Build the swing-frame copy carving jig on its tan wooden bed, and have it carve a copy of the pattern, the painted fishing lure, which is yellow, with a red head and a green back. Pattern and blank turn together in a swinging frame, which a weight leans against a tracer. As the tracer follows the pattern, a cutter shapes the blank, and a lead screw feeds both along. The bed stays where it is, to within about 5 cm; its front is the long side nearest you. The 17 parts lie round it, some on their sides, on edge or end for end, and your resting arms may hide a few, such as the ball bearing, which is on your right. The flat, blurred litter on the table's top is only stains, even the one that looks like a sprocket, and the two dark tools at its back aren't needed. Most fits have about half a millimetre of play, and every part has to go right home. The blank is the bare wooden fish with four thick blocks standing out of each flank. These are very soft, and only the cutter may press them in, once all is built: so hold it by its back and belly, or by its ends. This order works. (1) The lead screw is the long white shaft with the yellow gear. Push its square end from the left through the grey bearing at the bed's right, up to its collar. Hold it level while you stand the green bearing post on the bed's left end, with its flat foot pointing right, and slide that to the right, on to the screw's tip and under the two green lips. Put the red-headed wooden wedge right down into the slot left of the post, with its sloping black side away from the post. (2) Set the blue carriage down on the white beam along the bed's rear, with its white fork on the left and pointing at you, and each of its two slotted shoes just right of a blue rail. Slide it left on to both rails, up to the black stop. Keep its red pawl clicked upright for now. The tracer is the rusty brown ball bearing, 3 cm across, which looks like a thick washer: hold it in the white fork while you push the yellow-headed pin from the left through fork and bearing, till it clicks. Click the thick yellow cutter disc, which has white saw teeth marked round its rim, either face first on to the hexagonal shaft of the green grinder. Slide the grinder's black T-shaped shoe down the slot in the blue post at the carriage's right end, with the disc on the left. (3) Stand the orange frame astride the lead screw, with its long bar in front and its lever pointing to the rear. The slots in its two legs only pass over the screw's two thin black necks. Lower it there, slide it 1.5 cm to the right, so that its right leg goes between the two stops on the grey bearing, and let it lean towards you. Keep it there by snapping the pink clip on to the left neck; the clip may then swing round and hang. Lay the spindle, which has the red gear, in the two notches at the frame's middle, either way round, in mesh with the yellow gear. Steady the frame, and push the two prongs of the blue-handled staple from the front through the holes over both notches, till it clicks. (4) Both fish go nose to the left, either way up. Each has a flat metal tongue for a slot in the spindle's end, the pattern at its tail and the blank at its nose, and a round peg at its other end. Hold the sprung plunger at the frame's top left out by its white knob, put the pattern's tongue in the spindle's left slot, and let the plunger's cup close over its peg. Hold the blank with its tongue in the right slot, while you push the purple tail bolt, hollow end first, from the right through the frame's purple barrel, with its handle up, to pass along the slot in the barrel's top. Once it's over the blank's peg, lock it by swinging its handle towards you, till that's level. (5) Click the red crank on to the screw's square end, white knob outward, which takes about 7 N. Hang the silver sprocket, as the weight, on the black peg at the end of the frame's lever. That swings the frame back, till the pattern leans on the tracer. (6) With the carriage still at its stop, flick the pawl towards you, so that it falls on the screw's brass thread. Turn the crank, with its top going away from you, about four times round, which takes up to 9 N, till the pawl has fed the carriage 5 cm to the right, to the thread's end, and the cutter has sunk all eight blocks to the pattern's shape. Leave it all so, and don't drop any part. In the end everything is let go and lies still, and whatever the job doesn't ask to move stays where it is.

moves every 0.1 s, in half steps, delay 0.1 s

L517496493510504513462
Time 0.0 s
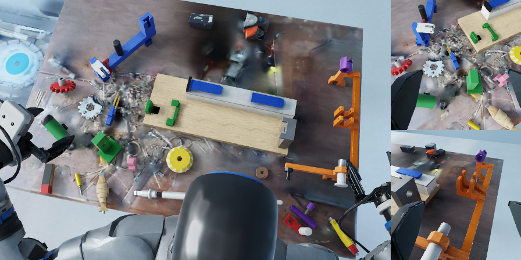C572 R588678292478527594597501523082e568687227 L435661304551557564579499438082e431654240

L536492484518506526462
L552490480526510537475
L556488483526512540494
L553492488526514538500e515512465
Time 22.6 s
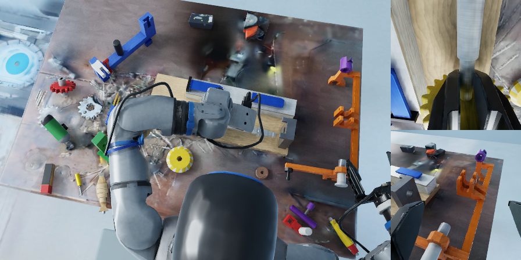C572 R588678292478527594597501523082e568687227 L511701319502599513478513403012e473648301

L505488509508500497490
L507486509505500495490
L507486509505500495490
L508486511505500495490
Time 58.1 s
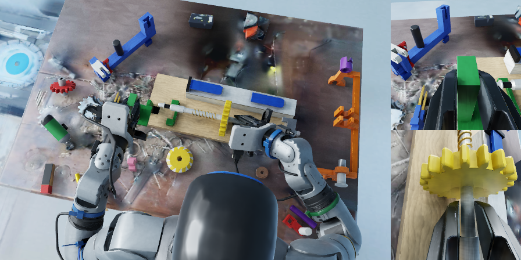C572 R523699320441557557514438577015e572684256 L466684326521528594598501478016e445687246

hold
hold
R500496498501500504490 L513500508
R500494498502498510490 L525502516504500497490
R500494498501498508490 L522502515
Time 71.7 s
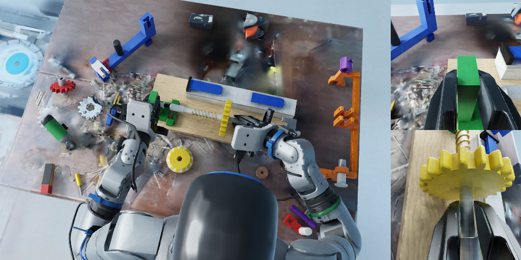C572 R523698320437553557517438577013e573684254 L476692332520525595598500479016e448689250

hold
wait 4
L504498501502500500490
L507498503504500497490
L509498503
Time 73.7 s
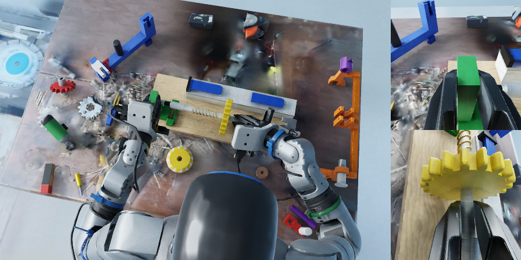C572 R523698320437553557517438576013e572684254 L477692332518523596598500481016e449690250

L530498495502506498490
L528496496500508498490
L528498496499510496490e497498507
L528498496499510494490
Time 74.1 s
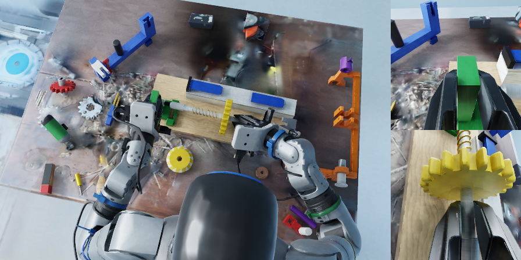C572 R523698320437553557517438576013e572684254 L477692332516523596599501484016e450690250

L525498494499510494490
L525498494499510494490
L525498494499512494490
L526498496501512494490
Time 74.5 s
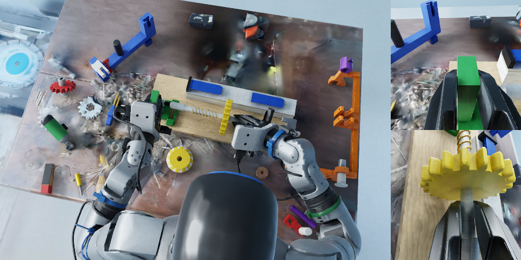C572 R523698320437553557517438577013e572684254 L477692332515523596599502484016e449690251

L526498496501512494490
L522496497501510494490
L518496497501508496490
L512494498502506498490
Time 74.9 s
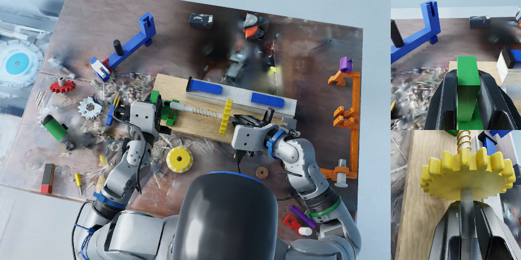C572 R523698320437553557517438577013e572684254 L477692332516523596599501484016e449690251

L508494501
L504494501502504498490
L502494502502502500490
L504494501
L504498499499506496490
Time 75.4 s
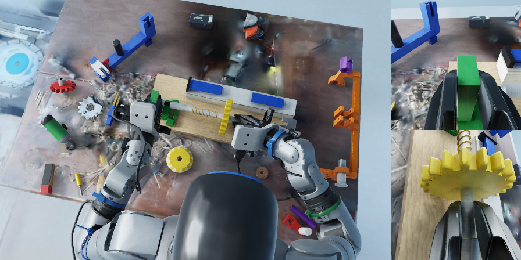C572 R523698320437553557517438576013e572684254 L477692332516523596599501483016e449690250

L501502496497510494490
L501502496497510496490
L504500497498506498490
L506498499
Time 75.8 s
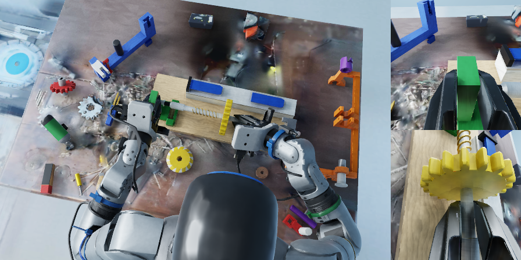C572 R523698320437553557517438577013e572684254 L476692332520523595598500480016e448689250

L506500499
L506498499
L506498499
L506498499
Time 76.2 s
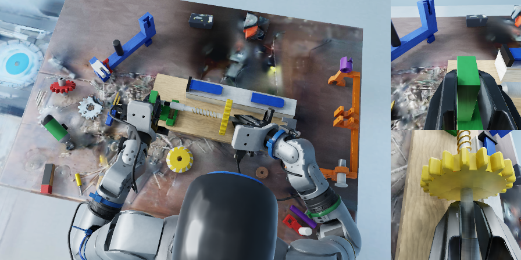C572 R523698320437553557517438577013e572684254 L476692332520524595598499480016e448689250

L506498499
L506498499
R500500498500498500490 L506498499
R499502496 L506498499
R499502496 L506498499
L506498499
L506498499
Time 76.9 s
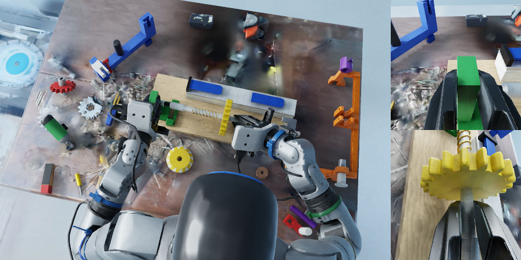C572 R523698320437552557517438576013e573684254 L476692332520524595598499480016e448689250

L506498499
L506498499
L506498499
L504498499
L506498499
L506498499
R500502498 L506498499
L506498499
L504498499
L504498499
L504498499
L506498499
L506498499
L504498499
L504498499
L506498499
L508498499
L510498498502504498490
L510498500
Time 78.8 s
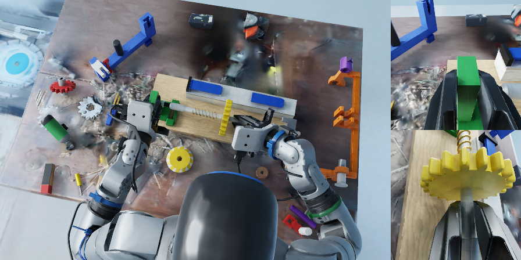C572 R523698319436552557517437576013e573684254 L477692332520524595598499480016e448689250

L510498500
L512498498500504498490
L512498498499506496490
L514496498501506496490
L516496498501506496490
L516496498501506496490
L520498497501504496490
L524498496
L528498496502504498490
L530498495
L500500500500500500490
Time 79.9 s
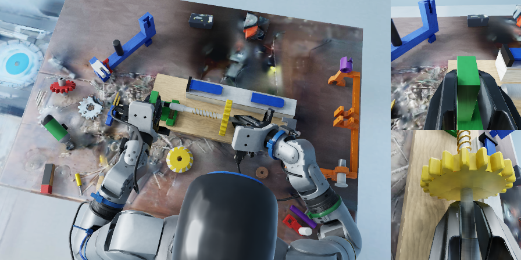C572 R523698319436552557517437576012e573684254 L477692332518524596598501482016e448689250

L500500500500500500490
hold
L504500499
L506500499
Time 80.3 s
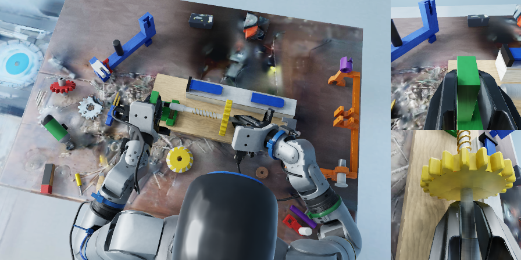C572 R523698319436552557517437576012e573684254 L477692332517524596598501482016e448689250

L504498499
L500496502502500500490
L498492502
L497490505504500499490
L495496505504504497490
L495498505504506497490
L495498505
L497498505
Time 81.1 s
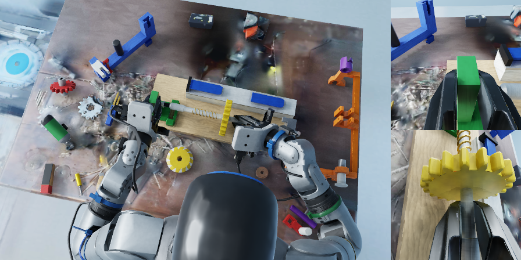C572 R523698319436552557517437576012e573684254 L477692332521523595598499479016e448689250

L496498503
L496498503
L496498503
L496498503
L496498503
L496498503
R500502500500498498490 L496498503
R500502500499498496490 L496498503
L496498503
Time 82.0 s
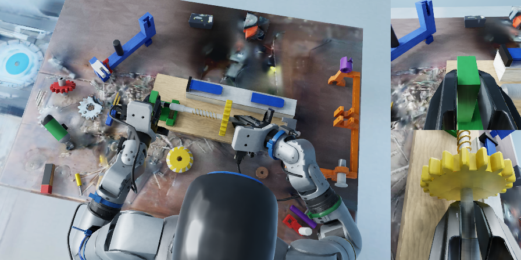C572 R523698319436553556516438576012e573684254 L477692332521523595598499478016e448689250

L496498503
L496498503
L496498503
L496498503
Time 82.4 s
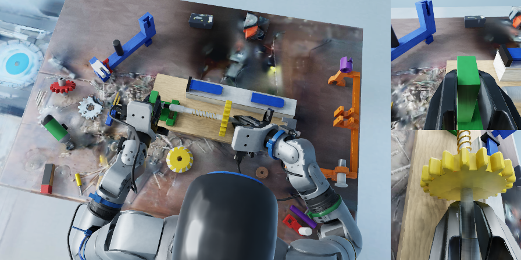C572 R523698319436553556515438577012e573684254 L477692332521523595598499478016e448689250

L496498503
L496498503
L496498503
L500496502
L502496502
L506496501502500500490
L508496501
L510496500504502497490
L510494500
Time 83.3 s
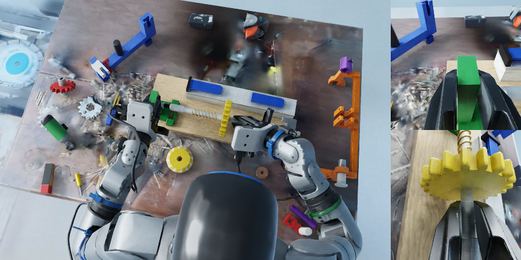C572 R523698319437554556515438577012e573684254 L477692332521523595598499479016e448689250

L510494500
L510494500502504498490
L512494500
L514494500
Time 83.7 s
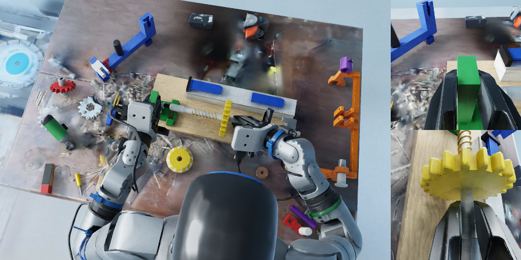C572 R523698319437554556515438577012e573684254 L477692332520522595598500479016e448689250

L518494499
L522494499504502497490
L526494496
L524494498
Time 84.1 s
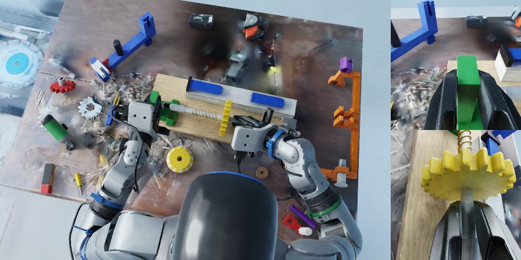C572 R523698319437554556515438577012e573684254 L477692332518522596598500481016e448689250

L524494498502506498490
L522494499501508496490
L500500500500500500490
hold
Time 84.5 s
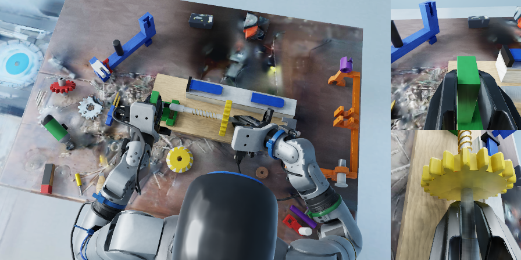C572 R523698319437554556515438577012e573684254 L477692332517522596598501483016e449690250

hold
L504500499
L504500499
L500496502502502500490
L498496502
L496494503504500499490
L494496503504504497490
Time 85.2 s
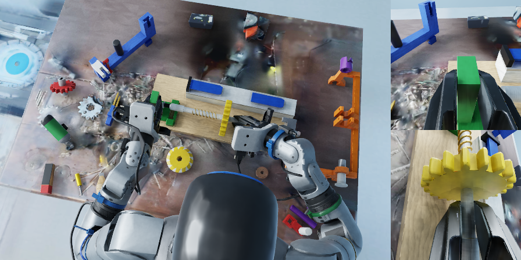C572 R523698319437554556515438577012e573684254 L477692332517522596598501482016e449690250

L494500503504508497490
L494500503502506498490
L495498505
L496500503
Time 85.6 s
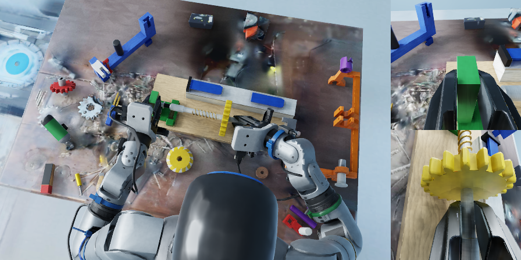C572 R523698319437554556515438577012e573684254 L477692332522521595598499478016e448689249

L496500503
L496498503
L496498503
L496498503
L496498503
L497490505504498499490
L497482507508498499490
L503482506508500499490
L507484505508500499490
L512484502508502497490
L516484502505504495490
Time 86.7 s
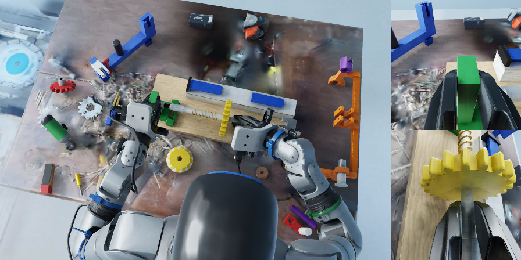C572 R523698319437554556515438577012e573684254 L477692332522521595598499478016e448689249

L516484502505504495490
L516484502505504495490
L520484501507504495490
L518482501507504495490
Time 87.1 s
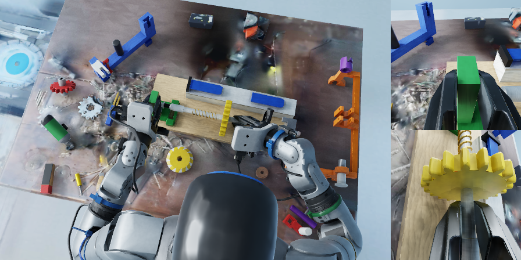C572 R523698319437554556515438577012e573684254 L477692332521521595598499479016e448689249

L520482501507506495490
L514482502508504497490
L511482504508502497490
L511482504508502497490
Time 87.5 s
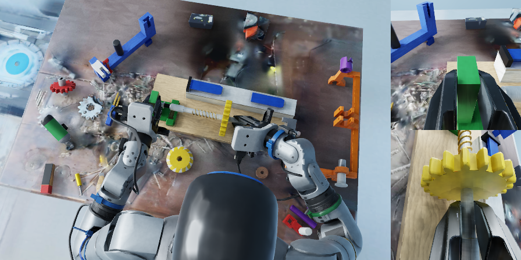C572 R523698319437554556515438577012e573684254 L477692332520521596598500479016e448689249

L511482504508502497490
L511482504508502497490
L510482502506504497490
L510482502506504497490
L510482502506504497490
L512484502506504497490
L512484502508504497490
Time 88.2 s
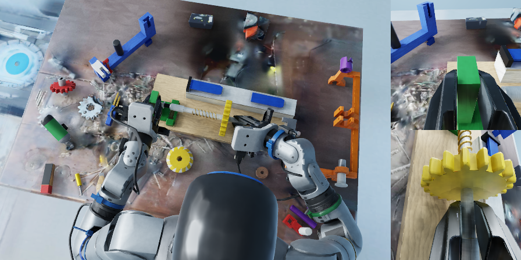C572 R523698319437554556515438577012e573684254 L477692332520521596598500480016e448689249

L512484502508504497490
L509482503508502497490
R500498498 L503480504508500499490
L503480504508500499490
L505482503508502499490
L508482501508502497490
L512482500508504497490
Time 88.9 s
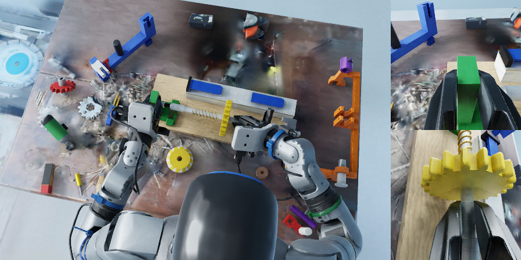C572 R523698319437554556515438577012e573684254 L477692332520521596598500480016e448689249

L516482500507504495490
L518482499507506495490
L522480499507506495490
L524480498507506495490
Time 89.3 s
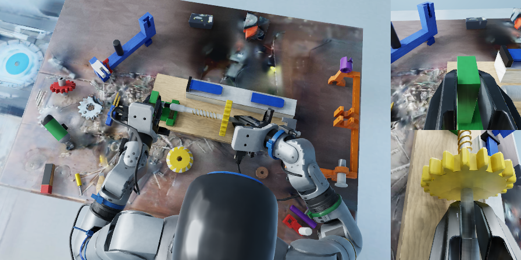C572 R523698319437554556515438577012e573684254 L477692332519521596598500480016e449689249

L524480498507506495490
L526480498507508495490
L524480500507508493490
L524480500507508493490
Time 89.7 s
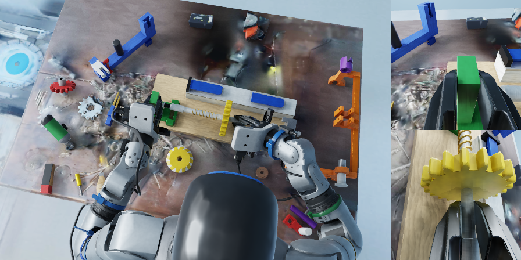C572 R523698319437554556515438577012e573684254 L477692331518521596598501481016e449690249

L524480500507508493490
L524480500507508493490
L524480500507508493490
L524480500507510493490
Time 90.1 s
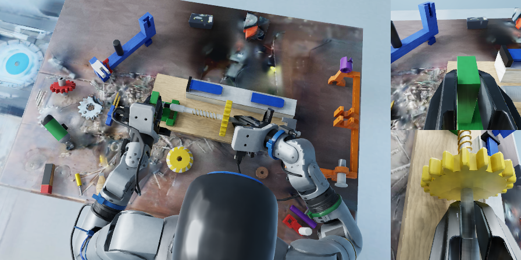C572 R523698319437554556515438577012e573684254 L477692331518521596598501482016e449690249

L524480500507510493490
L524480500507510493490
R502502500500500500490 L518478501509508495490
R504504501498502498490 L515474504510506497490
R504506501 L515474504512506496490
R504506501 L515476504510506497490
R504504501 L515474504510506497490
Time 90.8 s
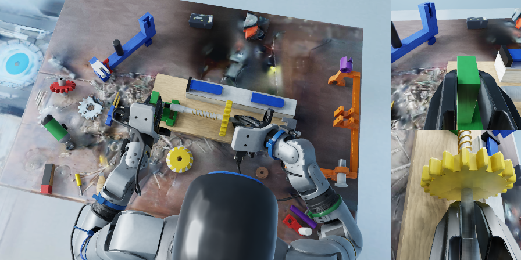C572 R523698319437554556515438577012e573684254 L477692331518521596598501481016e449690249

R502504502 L518476501509506495490
R502504502 L524476500509508493490
R504504501 L526474500509510493490
R504504501 L526474500509510491490
R502504502 L530474499509512491490
R502504502 L528474500509512491490
R504504501 L528476500509512491490
R504504501 L528474500509510491490
R502504502 L528474500509510491490
R502504502 L528474500509510491490
R504504501 L528474500509512491490
R502504502 L528474500509512491490
R502504502 L528474500509512491490
R504504501 L528474500509512491490
R502504502 L528474500509512491490
R502504502 L528474500509512491490
R502504502 L528474500509512491490
R502504502 L516478502509506495490
R502504502 L509478503510502498490
R502504502 L503480506510500500490
R502504502 L505480505510500500490
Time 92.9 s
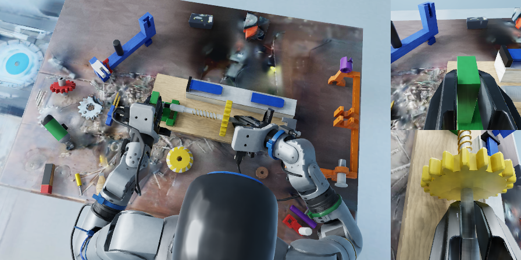C572 R523698319437554556515438577012e573684254 L477692331518521596598501481016e449690249

R502504502 L505482503508502499490
R502504502 L507486503506502497490
R502504502 L509486503506502497490
R502504500 L509486503506502499490
R502504502 L510486500506504497490
R502504500 L512484502506504497490
R502504500 L516482502507506495490
R502504500 L518482499507508493490
R502504500 L520480499507508493490
R502504500 L522478499507508493490
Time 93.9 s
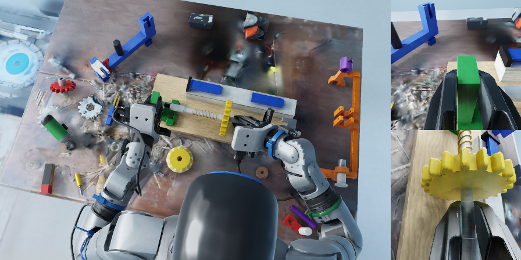C572 R523698319437554556515438577012e573684254 L477692331518521596598502481016e449690249

R502504502 L524480498507510493490
R502504500 L524478498507510493490
R502504500 L522478501507508493490
R502504502 L522478501507508493490
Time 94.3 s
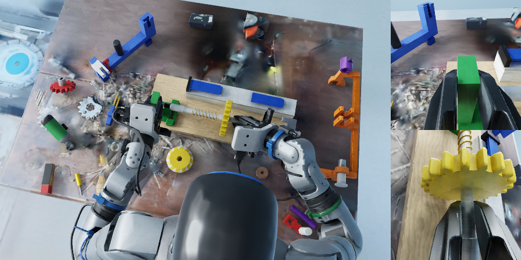C572 R523698319437554556515438577012e573684254 L477692331518521596598501481016e449690249

R502504500 L522478499507508493490
R502504500 L520478499509508493490
R502504500 L520478499509508493490
R502504502 L520478499509508493490
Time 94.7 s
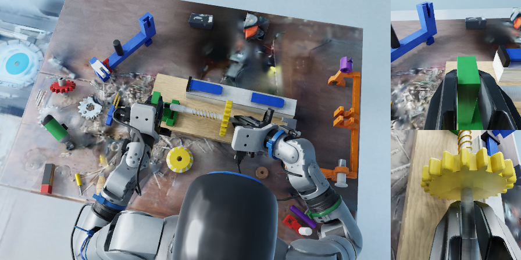C572 R523698319437554556515438577012e573684254 L478692331519521596598500481016e449690249

R502504502 L520478501507508495490
R502504500 L514478502507504495490
R502504500 L510480502508504497490
R502504500 L510480500507504495490
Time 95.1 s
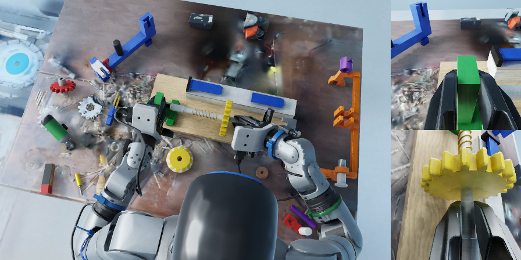C572 R523698319437554556515438577012e573684254 L480692331522521595598499478016e449690249

R502504500 L510480500508504497490
R502504500 L510480502508504497490
R502504500 L508480501508502497490
R502504502 L508482501508504497490
R502504500500500498514 L505482503508502497514
R502504500500500498512 L501484504508500499512
R502504500500500500509 L499484504506498499509
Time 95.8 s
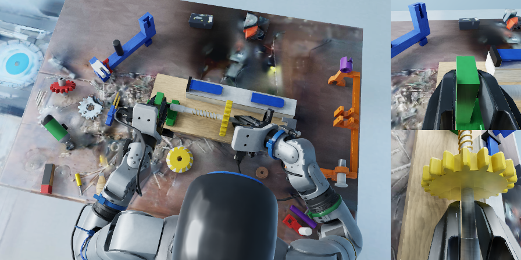C572 R523698319437555555515439577018e573684254 L480692331523520595597499477022e449690249

L495486505506496501500
R501498504 L495486505504496501500
R501498504 L495486505506496501500
R503498504 L495486505506496499500
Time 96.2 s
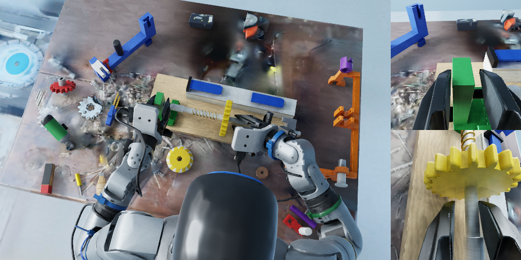C572 R523699319437555555515439578023e573684254 L481692331524520595597499476027e449690249

R502498502 L495486505506496499500
R500496502 L495486505506496499500
R500496502 L495486505506496501500
R502496502 L495486505506498501500
R500496502 L495488505506498499500
R500496502 L497486505506498499500
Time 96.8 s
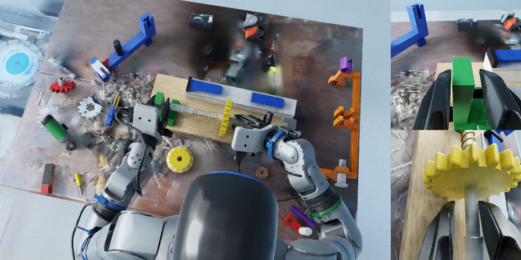C572 R524699319437555555515439578023e573684254 L481692331523520595597498476027e449690249

R500496502 L495486505506496501500
R500496502 L493488505504496501500
R500496502 L495490505
R500496502 L495488505
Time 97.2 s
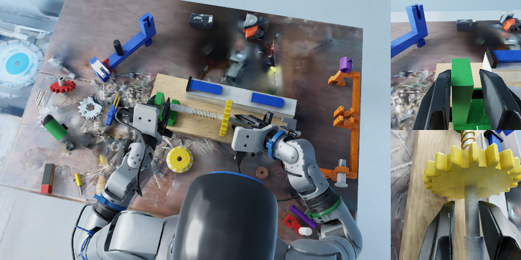C572 R524699319437555555515439578023e573684254 L481692331524520595597498476027e449690249

R500496502 L493486505506496501500
R500496502 L495486505506496501500
L495486505506496501500
L495486505506496499500
L495486505506498499500
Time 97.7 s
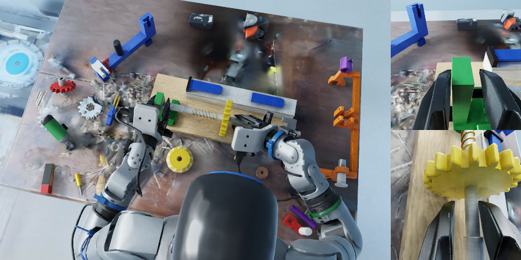C572 R524699319437555555515439578023e573684254 L481692330524520595597498476027e449690248

L495486505506498499500
L495486505506496501500
L493486505506496501500
L493486505506496501500
L495486505506496499500
R518480485 L486484478504496501500
R534462469 L480480448
R544438467500502502500 L474472435506498511523
R539426478501504504500 L476460439511502517523
R535432489499506504500 L481458452513504518513
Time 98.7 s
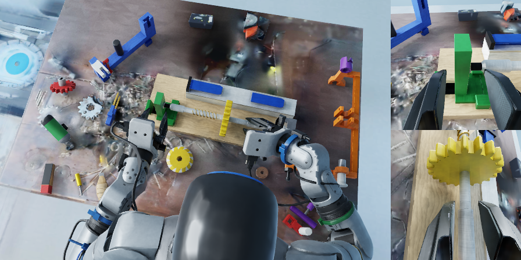C572 R530693315439556556515439577023e577681251 L478692321523524594597501477042e447686240

R543440493496510503500 L480462461515504522500
R554444498494514503500 L479466467516504526500
R565444500492516503500 L478470465515506530500e474436462
R547460501494512503500 L485472478513504520500e476448477
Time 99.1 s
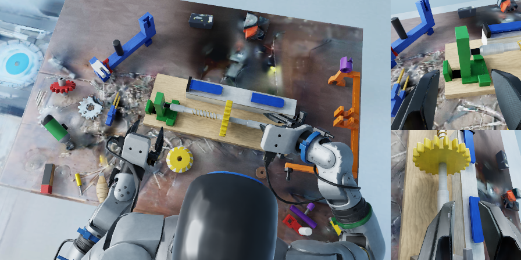C572 R539683314442557559521441578023e581677250 L475690312523525594595513473049e443678231

R553468500496512503500 L487470480513506520500
R564472496496514503500 L483470478515504522500
R581470498494518501500 L479472471514508528500
R559476499496514503500 L489470483515506520500
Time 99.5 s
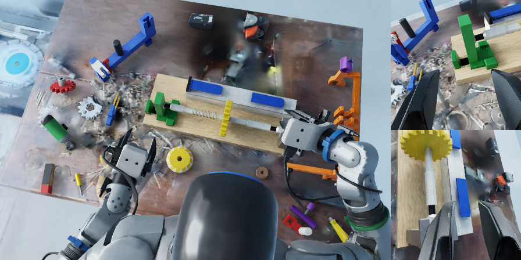C572 R549677314447558561527443578023e584674249 L471690307522527594592527470049e440668226

R560482497498514502500 L491472483515508520500
R569486491498514502500 L487478480514508522500
R586484491498518500500 L482480472512510528500
R564484494500512500500 L483484484512506523500e500460488
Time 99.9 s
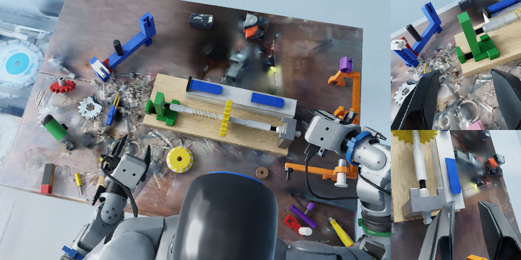C572 R560674313452559564534445576023e586672245 L469688302523527593586538467049e441661221

R565488490502512500500 L481488485512506523500e499462492
R573492487504514499500 L479490481510506525500
R587492485504518499500 L474492476510506529500
R565490490504512499500 L481490483510506523500
